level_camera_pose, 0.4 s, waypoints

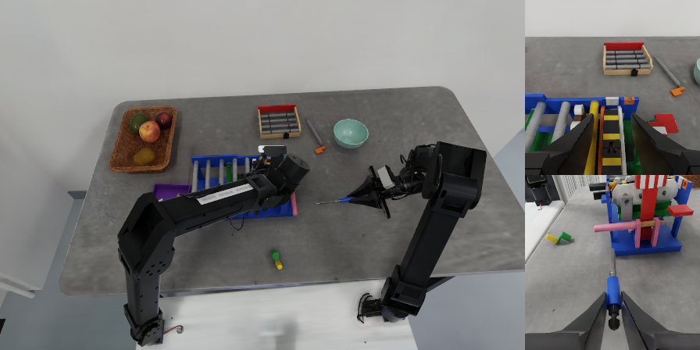R 254 785 452, -91 41 -8, -5 9 99, 14. L 16 689 516, -6 50 87, 100 1 6, 35. Camera 865, -1 82 57, 100 1 0
R564696363409541492495509599014 L504672379494550587600501506035

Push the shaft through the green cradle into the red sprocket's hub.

R553692368405531494496505600000 L504672379494550587600501506034
